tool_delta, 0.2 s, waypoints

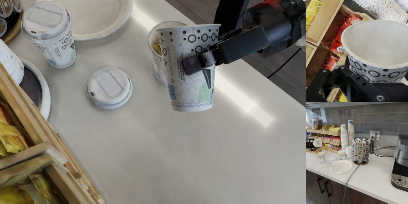R 40 367 240, -91 17 -37, -7 82 56, 76. Camera 553, 0 89 45, 100 0 0

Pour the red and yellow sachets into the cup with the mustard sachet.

R473508506482500453501
